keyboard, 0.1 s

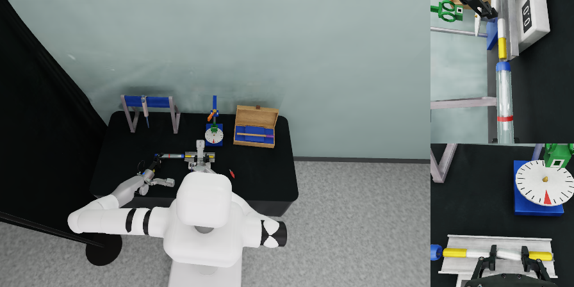R -62 1260 632, 1 65 76, 100 0 -2, 37. L -300 1280 636, 35 29 89, -2 95 -31, 24. Camera 1333, 1 87 49, 100 -1 0

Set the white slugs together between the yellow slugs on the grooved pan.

R> f3 x4 L> x19
